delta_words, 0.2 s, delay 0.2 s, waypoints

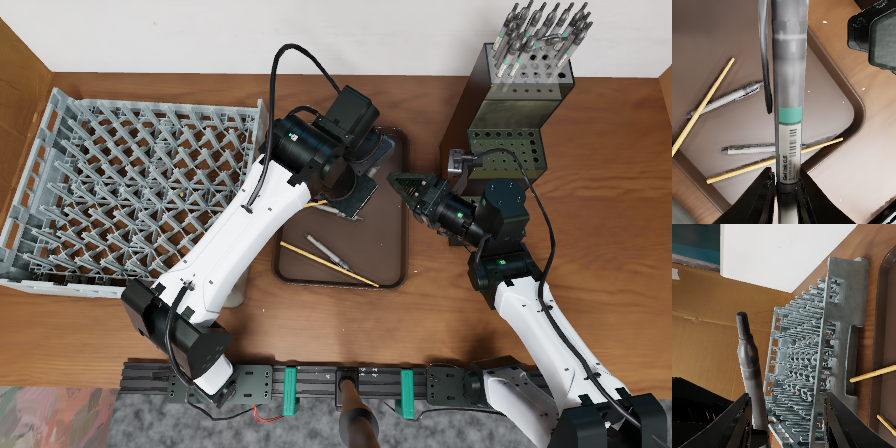R 98 645 305, -78 18 60, 30 95 10, 33. L 23 645 283, 28 94 18, 73 -9 -67, 10. Camera 906, -1 94 34, 100 1 0

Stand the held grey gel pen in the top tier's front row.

R left 1 up 12 away 3 tipaway 2 open 1 L right 0 tipaway 0 close 10
